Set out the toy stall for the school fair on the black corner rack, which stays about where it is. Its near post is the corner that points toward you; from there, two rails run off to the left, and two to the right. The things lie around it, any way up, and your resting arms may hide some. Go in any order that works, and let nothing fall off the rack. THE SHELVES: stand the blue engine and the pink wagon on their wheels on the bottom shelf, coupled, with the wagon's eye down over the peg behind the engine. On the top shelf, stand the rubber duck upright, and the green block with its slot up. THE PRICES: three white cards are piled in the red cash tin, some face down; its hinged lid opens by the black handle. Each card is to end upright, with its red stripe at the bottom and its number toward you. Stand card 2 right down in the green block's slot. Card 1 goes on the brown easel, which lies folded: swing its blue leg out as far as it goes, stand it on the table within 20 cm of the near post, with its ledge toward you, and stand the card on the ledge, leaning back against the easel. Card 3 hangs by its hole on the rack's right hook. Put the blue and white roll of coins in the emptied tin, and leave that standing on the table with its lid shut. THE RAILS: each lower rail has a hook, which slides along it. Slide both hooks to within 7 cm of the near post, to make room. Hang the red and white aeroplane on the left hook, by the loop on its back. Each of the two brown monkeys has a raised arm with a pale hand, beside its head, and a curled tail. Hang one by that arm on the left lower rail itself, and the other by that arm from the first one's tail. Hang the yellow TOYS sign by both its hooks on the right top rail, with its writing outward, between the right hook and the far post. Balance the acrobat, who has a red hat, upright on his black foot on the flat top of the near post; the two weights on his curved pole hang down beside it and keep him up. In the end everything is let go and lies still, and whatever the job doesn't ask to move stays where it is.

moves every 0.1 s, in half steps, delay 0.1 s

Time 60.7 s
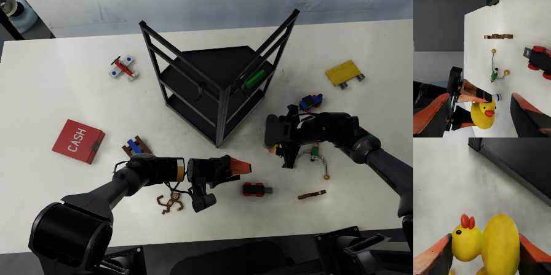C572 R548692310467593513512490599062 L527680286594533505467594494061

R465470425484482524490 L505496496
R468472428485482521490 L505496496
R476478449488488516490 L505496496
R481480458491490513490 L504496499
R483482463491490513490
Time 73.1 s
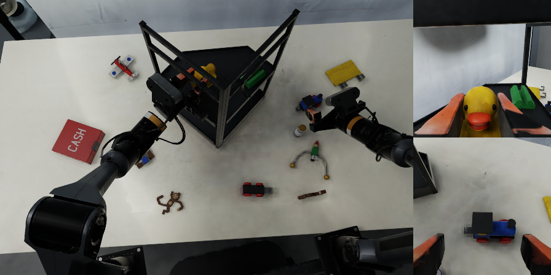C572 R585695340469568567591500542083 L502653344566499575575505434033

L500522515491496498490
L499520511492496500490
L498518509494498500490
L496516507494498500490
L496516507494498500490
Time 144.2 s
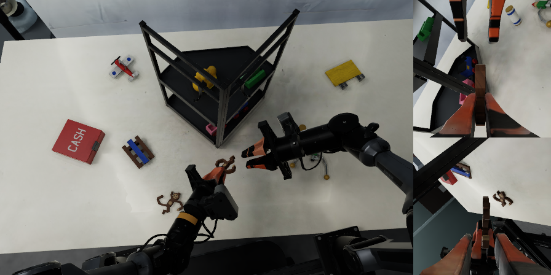C572 R526673294414550486547563438027 L514680289545543578545565439009

R507500502
R507502502
R507502502
R504500501
hold
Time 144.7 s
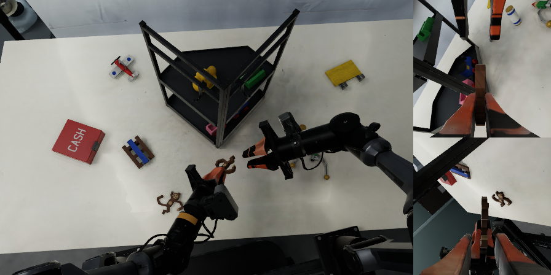C572 R527673295415551487547563438027 L514680289545543578545565439009

hold
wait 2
R499498498515498495500 L480488518492498494493
R496496495531496491500 L462474534483498486493
R497498497529496491500 L467478531486500489493
R496502495531496491500 L467474529487502491493
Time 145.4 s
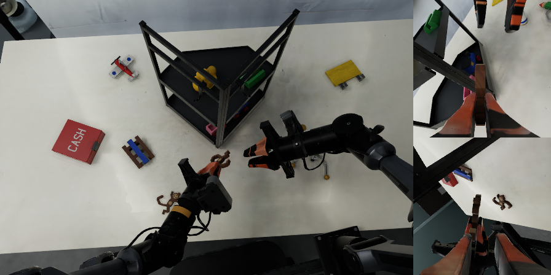C572 R527671295416554492549568446027 L508677294545546577551558436009

R498504492534494490500 L462468532484500490493
R498506494532496488500 L465468529486500489493
R498504494534494488505 L466460533486500489493
R498502494538494489505 L461454537484500490493
R501502496533494490500 L468458533487500491493
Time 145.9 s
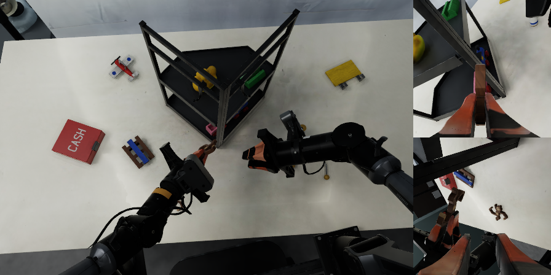C572 R527670293420559501555575464031 L500671300547551572557545431009

R501502498534496490500 L466454533485498492493
R501502498536496487500 L465450538483496493493
R499502498534496488500 L465450538483496493493
R499502498534496488500 L466446539483494493493
R502502499534494490500 L465444542481494493493
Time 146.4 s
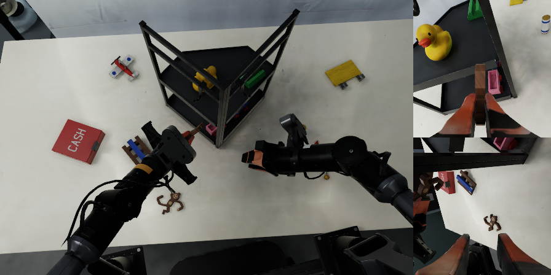C572 R526669292423563512561578483031 L493661308548556568562533429009

R502500499534494490500 L461446545479494494493
R502500499536494489506 L460450547475492495493
R502500501536496489506 L460452547474492495493
R504498501536496487500 L458452548474492495493
R505498503538496487500 L456452549474492495493
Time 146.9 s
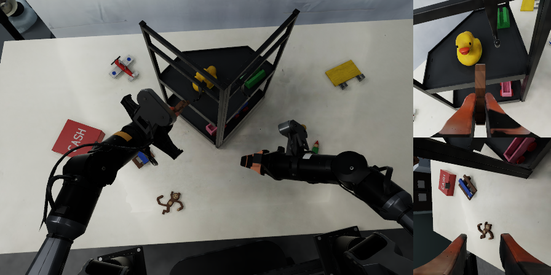C572 R526668291426563523565576503037 L484647318546563563568520430009

R504496501540494488500 L456452549473492493493
R505498503536494489500 L459458544475492495493
R505494503542494487505 L459460546475492495493
R505490503546494486505 L458460548475492495493
R505488503552494485505 L470476534482494495493
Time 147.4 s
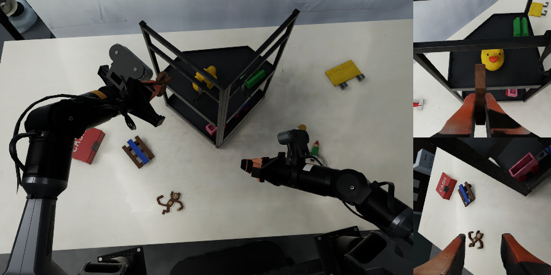C572 R527666290429561535570567525041 L476636329546570555574505432009

R507488502554492484500 L484494517489496497493
R507486502554492486500 L495506506
R507484504554492486500 L499508504
R507482504556492485505 L497506505
R507480504554492486505 L498506507
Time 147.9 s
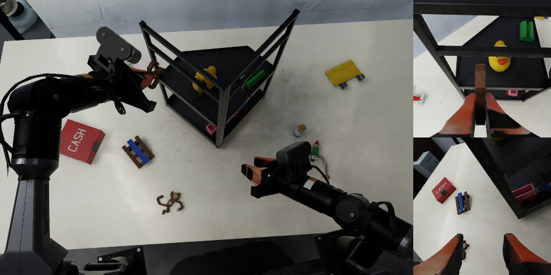C572 R527663289431553550572548550046 L473635330545572553575501434009

R507480502556492485505 L499504504
R507478502556492485500
R506476500556492485500
R506474500556492485500
R506474498556492485505
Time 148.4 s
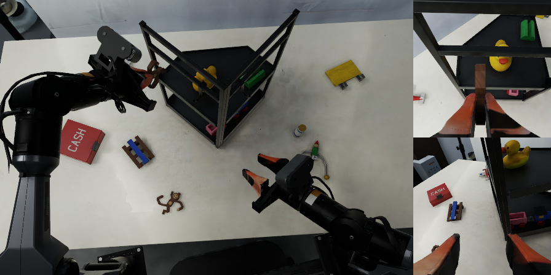C572 R528660288431540561571520567051 L473635331545572553575501434009

R505474496556492485505
R503472495556494485505
R501470496557494487500
R499470496553494488500
R495476497548496488500
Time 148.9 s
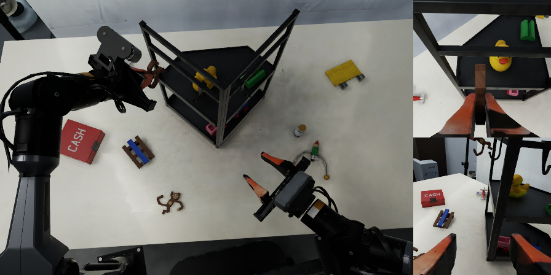C572 R529655287430524568567489573058 L473635331545572553575501434009

R493482496538496489500
R491486497533498490500
R489490497529498491500
R487490498529500491500
R487492500525500493500
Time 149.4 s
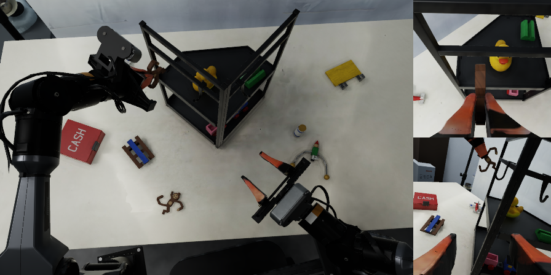C572 R526653286430514570564470571058 L473635331545572553575501434009

R494494500517500495500
R498498501510500497500
R498498499506500498500
R498500499506500498500
R500500500506500498500
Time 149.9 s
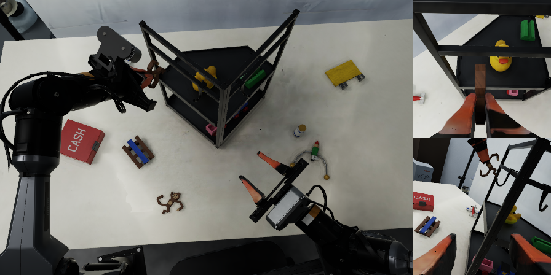C572 R526652286430512570563465569058 L473635331545572553575501434009

hold
hold
hold
hold
hold
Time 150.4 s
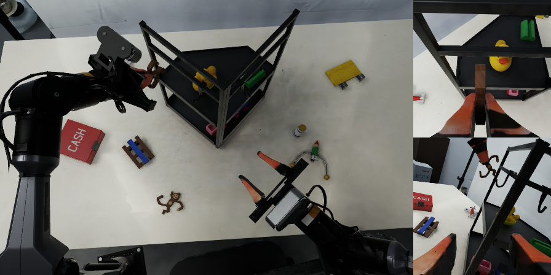C572 R526652286430511571563463568058 L473635331545572553575501434009

L502498501502502501493
L505498503
L506498507
L509498510
L514498512
L517498514
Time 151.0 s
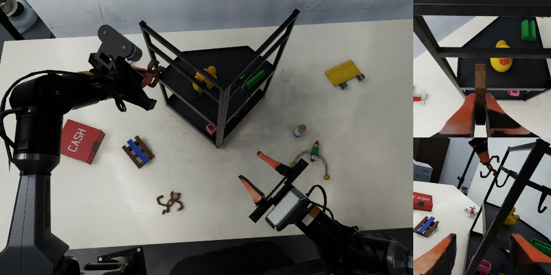C572 R526652286430511571563463568058 L474635332545572552575502433009

L516496512
L515496514
L515496516
L513496515
L512496513
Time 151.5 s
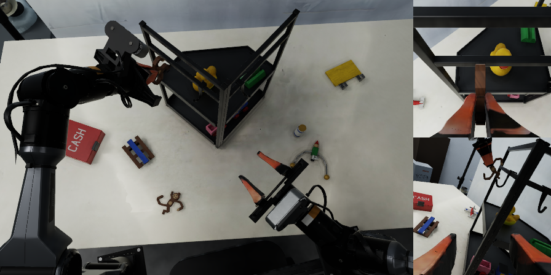C572 R526652286430511571563463568058 L476636334545573552574502433009

L512496513
L512498513508498493493
L512500513512498490493
L512502511515500487493
L511500507515500487493
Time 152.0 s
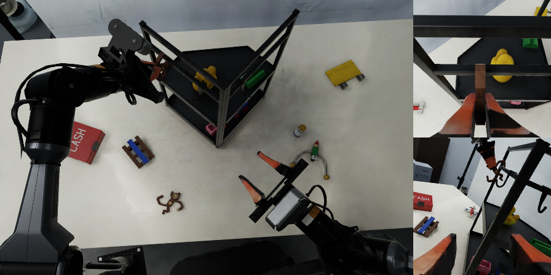C572 R526652286430511571563463568058 L478637336547569555575502433009

L508500506515500487493
L506500505515500487493
L506500505515500487493
L506500505515498487493
L503500503515498487493
